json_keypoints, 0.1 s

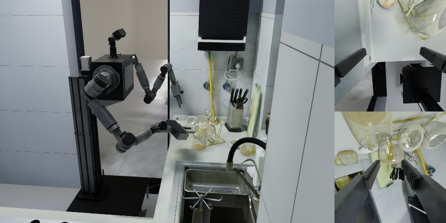R 492 -10 142, 69 66 -29, -60 75 27, 37. L 396 391 183, 30 -2 -95, -2 -100 2, 92. Camera 514 -1778 916, -10 93 -34, 99 10 0
{"right": {"points": [408.3, -88.9, 177.0, 508.6, -31.6, 134.0, 474.7, 11.3, 149.6]}, "left": {"points": [360.1, 394.1, 297.8, 394.4, 335.4, 184.1, 397.0, 447.3, 182.3]}}

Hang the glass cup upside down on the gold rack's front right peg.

{"right": {"points": [388.8, -108.8, 193.3, 488.9, -51.5, 150.1, 455.5, -9.0, 165.6]}, "left": {"points": [360.1, 394.0, 297.9, 394.4, 335.3, 184.3, 397.1, 447.3, 182.5]}}
